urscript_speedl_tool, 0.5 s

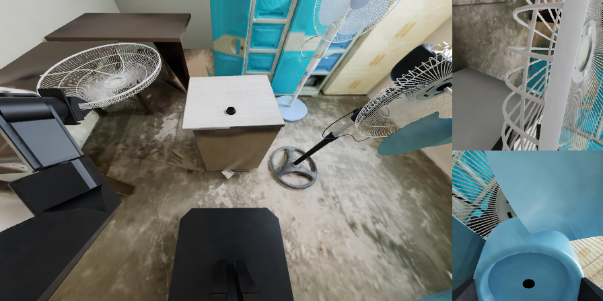R 702 259 228, -5 -2 100, 73 -68 2, 64. L -490 313 362, 0 61 79, 0 -79 61, 15. Base. Camera 483, 0 87 50, 100 0 0

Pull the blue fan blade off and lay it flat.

speedl(in_tool([0.088, -0.131, -0.060, -0.12, -0.36, 0.33]), a=5) # right
rq_move(196) # right
speedl(in_tool([0.000, 0.000, 0.000, 0.00, 0.00, 0.00]), a=5) # left
rq_move(255) # left
set_base([0.000, 0.000, 0.000])
